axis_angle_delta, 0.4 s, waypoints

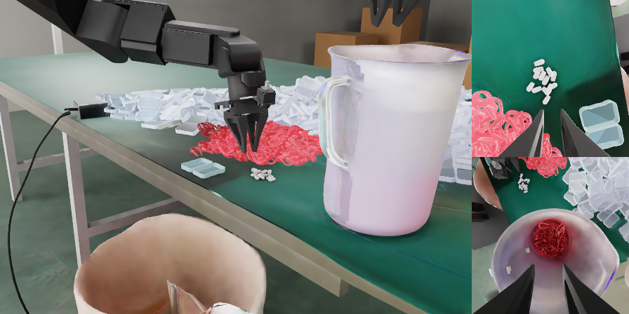R 451 -318 299, 9 24 -97, 94 -34 0, 32. L 416 -64 50, -8 -26 -96, -97 26 1, 19. Camera -161 -726 337, 60 73 -33, 77 -63 1

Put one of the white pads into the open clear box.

right position: 0.0 0.0 0.0; gripper: 3.4
left position: 0.7 -0.5 -2.3; rotation: 0.00 -0.04 -1.00 15.1; gripper: 2.0
